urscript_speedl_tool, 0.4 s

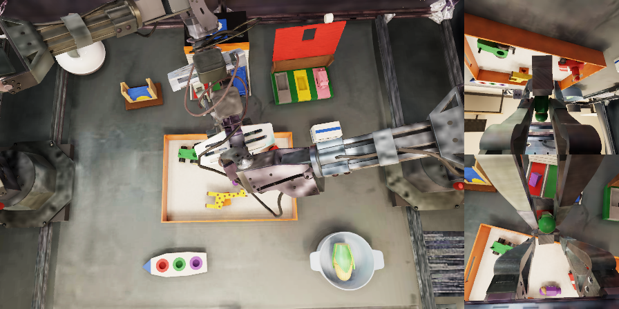R -22 618 199, -21 77 61, 95 2 31, 37. L -33 583 223, 25 67 -70, 94 1 35, 17. Camera 725, -2 98 22, 100 2 0

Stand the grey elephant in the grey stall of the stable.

speedl(in_tool([-0.001, -0.001, 0.001, 0.01, -0.01, 0.01]), a=5) # right
rq_move(205) # right
speedl(in_tool([0.000, 0.000, 0.000, 0.00, 0.00, 0.00]), a=5) # left
rq_move(244) # left
